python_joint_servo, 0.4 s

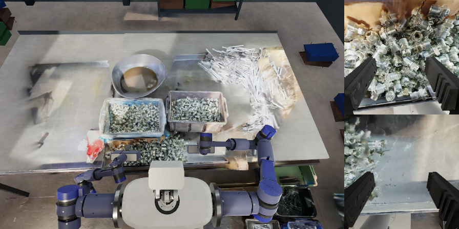R joints -28 71 19 -125 45 114 88, 365 -186 125, 43 -1 -90, -1 -100 1, 49. L joints 56 78 -26 -136 -11 121 -71, 344 228 120, 53 -9 -84, -5 -100 7, 46. Camera -125 -7 1334, 52 -2 -85, -2 -100 1
right.servo_j([-0.487, 1.246, 0.337, -2.185, 0.784, 1.993, 1.535])
right.gripper.move(0.049)
left.servo_j([0.969, 1.353, -0.452, -2.376, -0.193, 2.109, -1.236])
left.gripper.move(0.046)

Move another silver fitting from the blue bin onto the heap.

left.servo_j([1.028, 1.121, -0.796, -2.470, -0.425, 2.000, -1.046])
